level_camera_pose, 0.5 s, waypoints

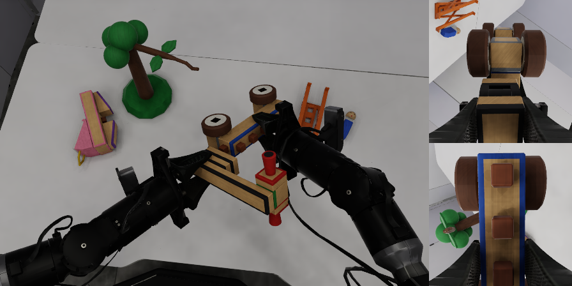R 87 582 247, -48 58 66, 17 80 -58, 31. L -17 550 162, 72 31 62, -17 -79 59, 31. Camera 870, 0 94 35, 100 0 0
R522646312452558566517580442031 L496637291572531562483421559031

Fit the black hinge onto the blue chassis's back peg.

R522646312452558566517580442020 L497637292572530563482421558019
